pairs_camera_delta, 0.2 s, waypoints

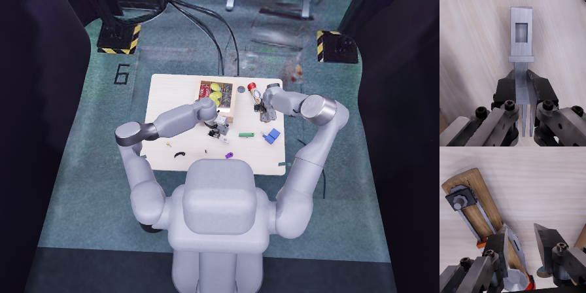R 213 -198 1426, -9 5 99, -99 12 -10, 29. L -5 -51 1423, 20 40 90, -42 86 -29, 12. Camera 1374, 0 -30 -95

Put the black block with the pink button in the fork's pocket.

R: position x=-21 y=+12 z=-8 rotation rx=-1.9 ry=+0.5 rz=+5.0 grip=-1 | L: position x=+0 y=-6 z=-18 rotation rx=+1.8 ry=+1.7 rz=+2.0 grip=-12
